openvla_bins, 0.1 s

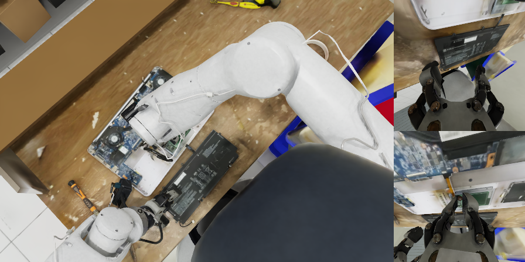R -91 26 1000, 0 20 98, 71 -69 15, 10. L -73 199 920, 46 -9 88, 48 -81 -34, 79. Camera 1002, 0 -21 -98

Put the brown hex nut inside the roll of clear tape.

128 125 118 128 128 128 0 128 128 128 128 128 128 169
